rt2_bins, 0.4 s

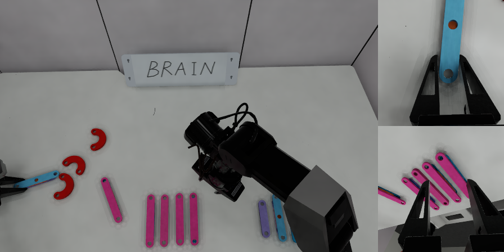R 280 -50 121, 11 21 -97, -60 -77 -24, 40. L 326 470 11, 30 -61 -73, -91 -42 -2, 21. Camera 40 -4 847, 48 0 -87, -2 -100 -1

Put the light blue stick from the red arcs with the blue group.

0 134 120 129 140 137 120 155 126 126 152 125 131 126 237
